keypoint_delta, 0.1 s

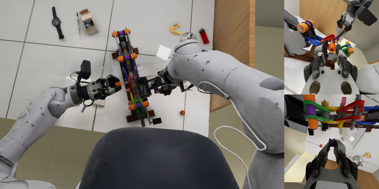R 59 829 203, -34 93 -13, -28 3 96, 12. L -94 827 217, 97 -1 25, 21 -50 -84, 23. Camera 1030, 0 98 21, 100 0 0

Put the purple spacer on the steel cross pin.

R463450510496500518503499495 L500500500496511519505488480
